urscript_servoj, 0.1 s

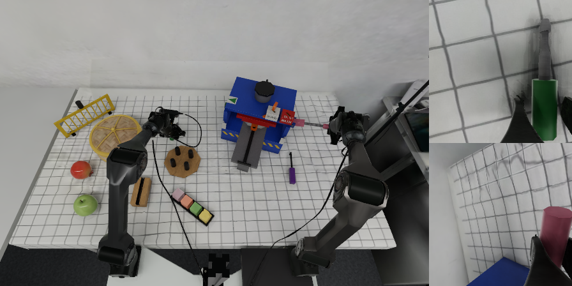R joints -18 103 -84 -9 40 92, 451 -471 185, 52 -28 -81, -80 17 -57, 20. L joints -11 132 -103 -1 44 1, 524 196 14, 33 -6 -94, -20 -98 0, 39. Camera -104 22 910, 55 -2 -84, 0 -100 2
servoj([-0.3096, 1.7993, -1.4684, -0.1605, 0.6928, 1.6110]) # right
rq_move(204) # right
servoj([-0.1833, 2.3106, -1.7925, -0.0213, 0.7621, 0.0219]) # left
rq_move(155) # left

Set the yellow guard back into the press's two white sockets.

servoj([-0.2999, 1.7932, -1.4804, -0.2291, 0.6832, 1.5926]) # right
rq_move(255) # right
servoj([-0.1714, 2.2010, -1.7348, -0.0296, 0.8071, 0.0250]) # left
rq_move(153) # left
